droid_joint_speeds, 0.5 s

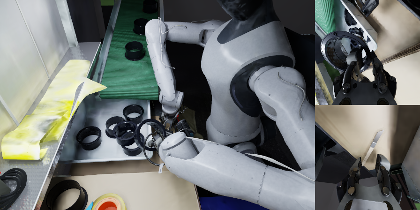R joints 14 -78 -47 -112 11 33 51, 245 -108 21, 1 -18 -98, 90 -43 9, 42. L joints 25 -11 -17 -121 115 -33 31, 340 163 211, 16 -69 -71, -42 60 -68, 18. Camera 402 628 818, -10 -75 -65, -99 14 0

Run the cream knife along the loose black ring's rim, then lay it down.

[0.00, 0.00, 0.00, 0.01, 0.00, 0.00, 0.00, 0.69, 0.00, 0.00, 0.00, 0.00, 0.00, 0.00, 0.00, 1.00]
